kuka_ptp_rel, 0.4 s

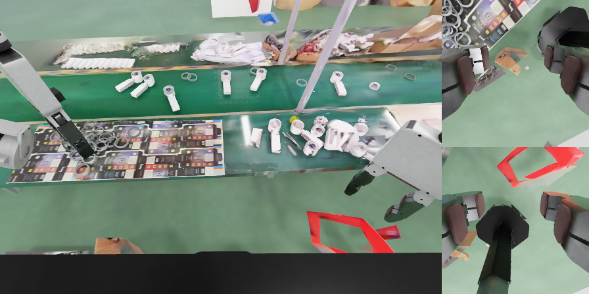R joints 151 -52 57 107 -102 132 99, 289 -436 177, -6 2 -100, -72 -69 3, 101. L joints -148 -73 113 -105 -71 148 -24, 432 433 283, -11 -4 -99, -64 -76 10, 102. Torso joints 314. Base. Head 0 55. Camera 63 2 788, 58 1 -82, 0 -100 -1

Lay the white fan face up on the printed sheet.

SET_base({forward 20.3, left 0.2, turn_left -0.49})
